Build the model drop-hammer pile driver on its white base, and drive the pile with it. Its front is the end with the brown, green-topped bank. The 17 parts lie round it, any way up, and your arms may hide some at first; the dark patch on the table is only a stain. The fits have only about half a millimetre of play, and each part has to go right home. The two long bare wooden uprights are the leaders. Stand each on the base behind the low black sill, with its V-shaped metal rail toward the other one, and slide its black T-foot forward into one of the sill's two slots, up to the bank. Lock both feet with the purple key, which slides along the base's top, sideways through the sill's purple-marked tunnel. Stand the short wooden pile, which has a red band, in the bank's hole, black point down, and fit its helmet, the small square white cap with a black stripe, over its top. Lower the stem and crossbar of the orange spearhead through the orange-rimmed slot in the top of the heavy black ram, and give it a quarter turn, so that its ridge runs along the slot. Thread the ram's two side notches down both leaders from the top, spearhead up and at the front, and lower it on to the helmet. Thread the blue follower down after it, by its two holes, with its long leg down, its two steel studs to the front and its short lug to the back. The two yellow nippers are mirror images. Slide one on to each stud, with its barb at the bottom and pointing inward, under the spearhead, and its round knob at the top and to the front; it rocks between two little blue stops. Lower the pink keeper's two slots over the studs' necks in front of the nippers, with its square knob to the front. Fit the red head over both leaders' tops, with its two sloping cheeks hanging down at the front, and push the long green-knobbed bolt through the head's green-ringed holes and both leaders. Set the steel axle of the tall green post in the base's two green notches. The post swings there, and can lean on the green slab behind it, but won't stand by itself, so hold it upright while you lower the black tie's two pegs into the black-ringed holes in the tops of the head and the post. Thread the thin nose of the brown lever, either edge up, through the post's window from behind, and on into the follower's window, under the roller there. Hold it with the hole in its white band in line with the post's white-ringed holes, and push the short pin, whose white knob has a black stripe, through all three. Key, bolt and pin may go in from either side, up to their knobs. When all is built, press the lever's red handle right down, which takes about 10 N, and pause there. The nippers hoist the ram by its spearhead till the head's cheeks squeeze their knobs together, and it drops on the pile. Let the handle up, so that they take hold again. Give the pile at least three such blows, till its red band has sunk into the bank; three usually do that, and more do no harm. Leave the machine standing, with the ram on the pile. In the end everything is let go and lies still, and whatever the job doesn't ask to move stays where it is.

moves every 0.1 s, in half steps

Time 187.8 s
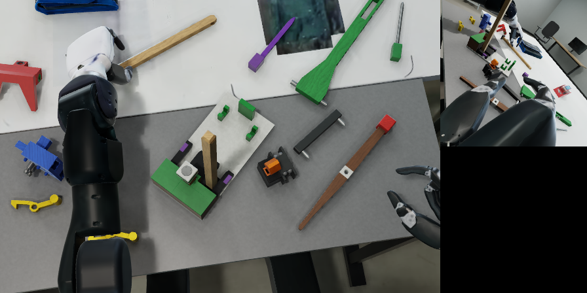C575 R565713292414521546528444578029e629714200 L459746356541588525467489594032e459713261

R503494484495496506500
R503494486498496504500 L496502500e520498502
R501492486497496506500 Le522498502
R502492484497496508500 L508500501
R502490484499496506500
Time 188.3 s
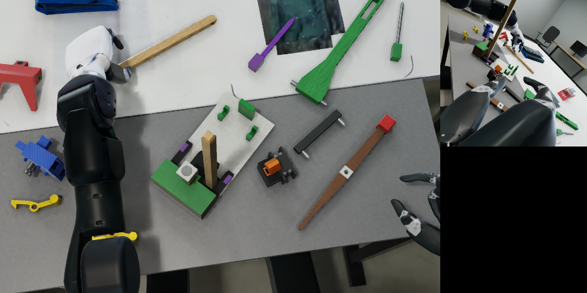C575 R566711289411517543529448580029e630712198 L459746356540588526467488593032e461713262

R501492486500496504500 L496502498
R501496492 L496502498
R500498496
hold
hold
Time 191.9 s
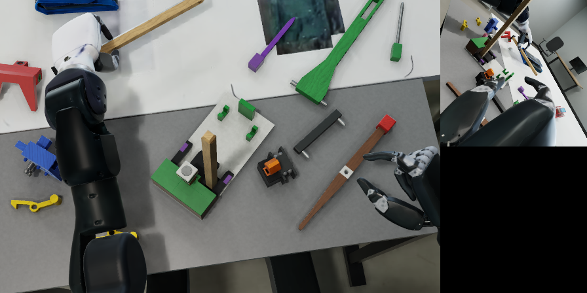C575 R552709297410522538512430570032e624719213 L454735359537586534466478592019e463712262

R444480537523492488500e479508572 L447438513523500508490
R465482527517496494500 L463462507516500505490
R467476527517496494500 L468460503516500505490
R461478530521496490500 L465448505521502508490
R451476534523494488500 L461436506525502510490
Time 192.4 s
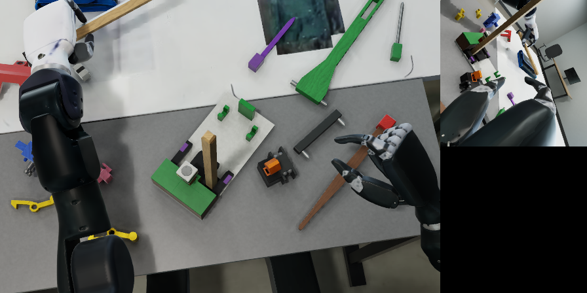C575 R543707303411525537501419559032e620720225 L445723360532582547469462587019e458713261

R445474531525492488500e483488575 L458428502527502513490
R441470529527492487500e487480579 L466426497527506513490
R451468530525494486500 L472434495525506510490
R457462534527496488500 L477434490525508510490
R449466531529494487500 L483430484527510513490
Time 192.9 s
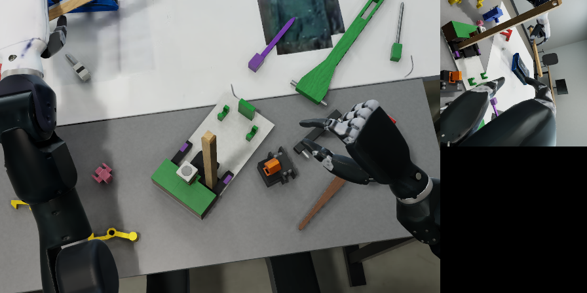C575 R531703308412529537487410541032e616718240 L439707360528573562479442578019e452714260

R452472524523494490500e486472567 L487442487521508512490
R450466521525492490500e487462571 L496442480521510512490
R449464525532494483500 L506434474525516514490e454512478
R463462527527498488500 L506448478521512512490e450510479
R458462520525496490500 L507458471519512514490
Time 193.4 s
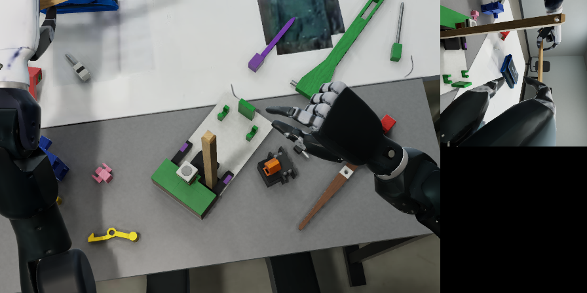C575 R520697312413531539475405521032e612712253 L441692355528564572494427568019e445716256

R448468517527494487500e480454564 L518454461519518514490
R456472514523494490500e487452557 L517462467515516511490
R464460517527494490500 L521468466515516509490e448506473
R464458523531496487500 L536466457515522509490e439506466
R464466515525496488500 L526476458513516513490
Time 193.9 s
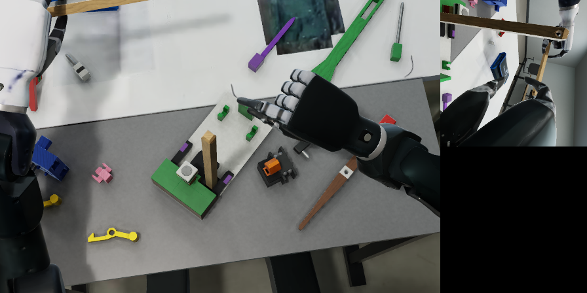C575 R511693315415533541464407500032e608704264 L448683346535556575511418557019e436718251

R459466508525494490500e479452548 L526484456511518511490
R455470508529494487500e477444550 L541484448511524509490e451504467
R465464513527496488500 L536488455509520509490e447498469
R464452517531496491500 L524498462505514509490
R457460512535494487500 L524498462503514506490
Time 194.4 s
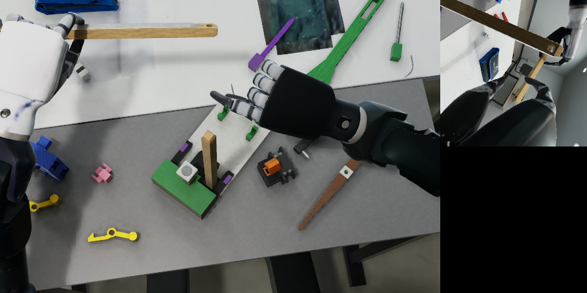C575 R503688316417533544455412482032e604696272 L455681337542554573523416549019e428719246

R449458509538492485500e465434549 L517496473504510502490e464492481
R447454507538490485500e463426549 L507498489e461488484
R451446511542492484500 L496504496
R453440512544494486500 L498500498
R453448506542492486500 L500498498
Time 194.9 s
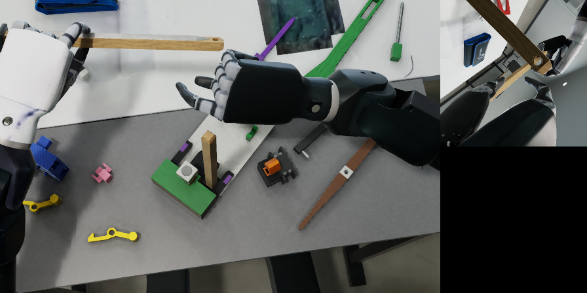C575 R492681319419531550444433451032e596681282 L457681334545554572527416547019e422717243

R455456504538492485500e463426531 L500496498e478488494
R456458502538492485500e463422527 Le474486494
R458450502542492484500
R458454496540488484500
R459470490538486483500
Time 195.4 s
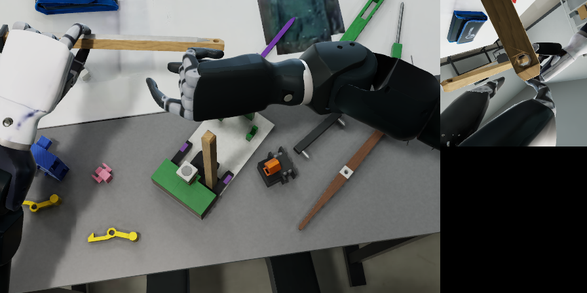C575 R484675319420528553440457432032e589668287 L457681334545554571527416547019e420716242

R459490486536486481500
R461498482534486479500e461440510
R465498483532486479500e461434508 Le482490496
R467488487536486481500 Le482488496
R469484491536484481500
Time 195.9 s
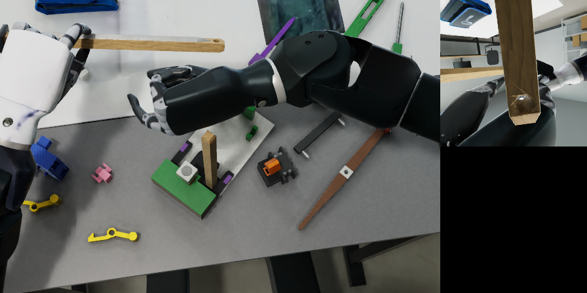C575 R477678316420529552444492418032e581655289 L457681334545554571527416547019e418715242

R471490489534484479500
R476498494534486479500
R478498494534486479500
R484498498532486477500e461438492
R486496499532488477500e461434490
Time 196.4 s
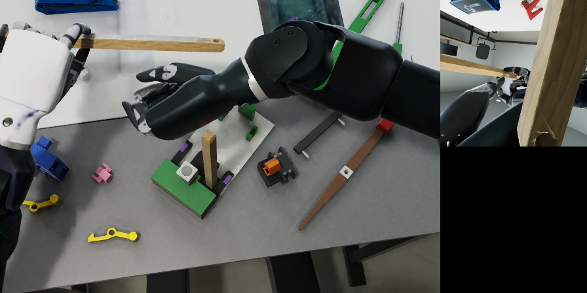C575 R475681316421532551455525414032e573644289 L457681334545554571527416547019e417715242

R486484503536486479500
R484480502536486479500
R489484507534488477500
R493488509534488477500
R497484514532488477500 Le490494499
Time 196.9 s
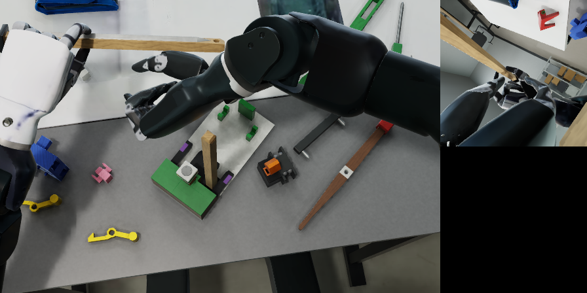C575 R474680319422532553469554422032e567634286 L457681334545554571527416547019e417715242

R499484514532490475500e460442478 Le490494499
R500480518534490475500e458440474
R496470518536488477500
R488468519530490481500
R486478517522492484500
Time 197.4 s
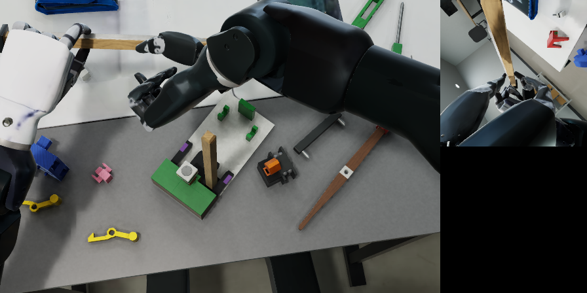C575 R476677325425534557488578438032e559624282 L457681334545554571527416547019e416714242

R487488513515494487500
R485496509509496493500
R481500506504496498500
R483504506e472498495
R485508507502498498500e472498495
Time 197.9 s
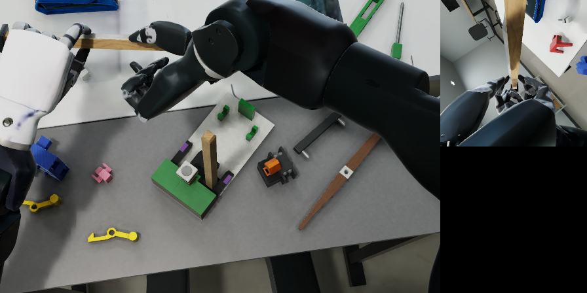C575 R475678329426535558493581442032e554623281 L457681334545554571527416547019e416714242

R481504506504498496500
R482498500
R488500497
R494500495
R496498498
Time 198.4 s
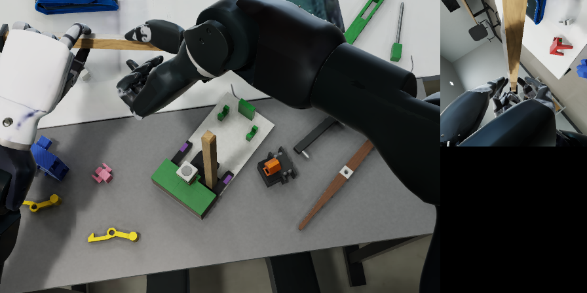C575 R473678329427535558493582443032e551623281 L457681334545554571527416547019e416714242

R496498498
R496500498
hold
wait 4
R496502504
R491504505
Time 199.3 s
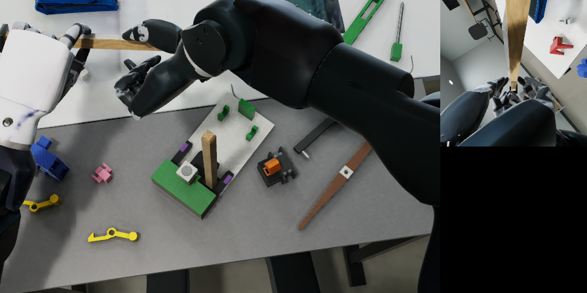C575 R472678329426534558494582444032e550623281 L457681334545554571527416547019e416714242

R489508507502498502500
R489510505
R491512505
R489512507
R487512509
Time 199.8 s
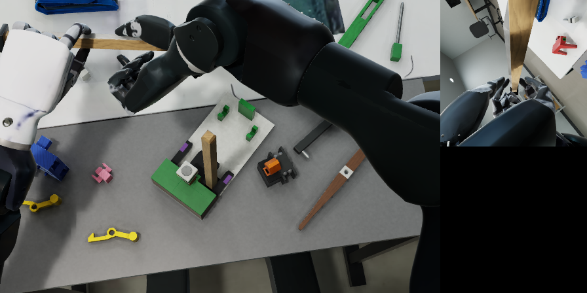C575 R470678331425533558493583445032e548625281 L457681334545554571527416547019e416714242

R489512505
R489512505e480506498
R489512507e478506498
R485508507
R486506503
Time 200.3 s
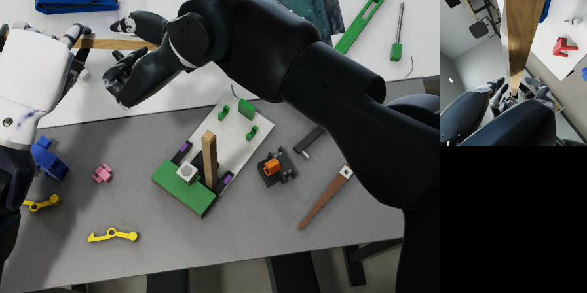C575 R467680333425533558494583445032e544627281 L457681334545554571527416547019e416714242

R492506499
R496506500
R498506500
R500504500
R500504498
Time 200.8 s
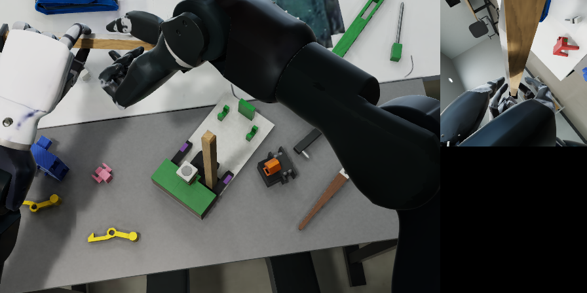C575 R467680333425533558494583445032e542628281 L457681334545554571527416547019e416714242

R500504498
hold
R500502500500500500466
R500502500500500500466
R500500500500500500487
R500500500500500500487
R500500500500500500487
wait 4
L500500500500500500523
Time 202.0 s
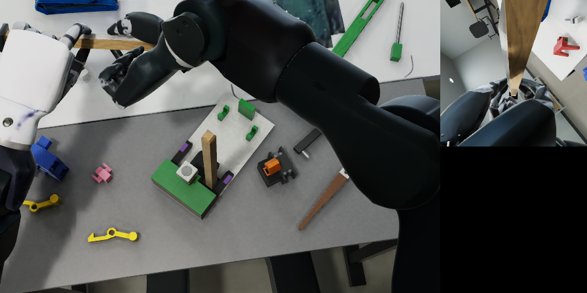C575 R467680334425533558493583445018e542628281 L458681334545554571527416547019e416714242

L500500500500500500523
L500500500500500500516
L500504500498500500505
hold
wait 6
L489490485
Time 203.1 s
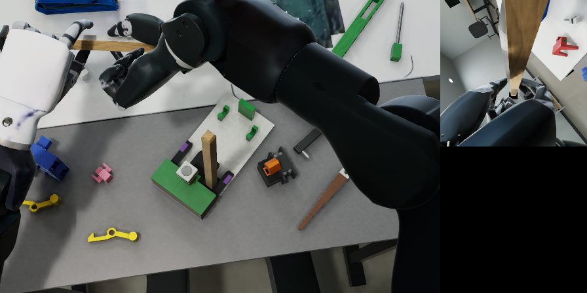C575 R467681333425533558494583445018e543628281 L458680333546553571526415546032e416714241

L479478468
L475494449497502494500
L476520439491506487500
L484530458491504491500
L491546467491504489500
